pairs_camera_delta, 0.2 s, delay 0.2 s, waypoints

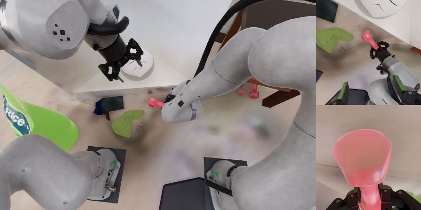R 40 3 849, -32 23 92, -32 89 -34, 36. L -101 -122 489, 23 33 91, 75 -66 5, 87. Camera 824, -3 -37 -93

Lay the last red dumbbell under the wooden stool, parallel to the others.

R: position x=+0 y=-3 z=-14 rotation rx=-0.3 ry=-0.2 rz=+0.4 grip=-36 | L: position x=+0 y=+0 z=+0 rotation rx=+0.0 ry=-0.1 rz=+0.1 grip=-1
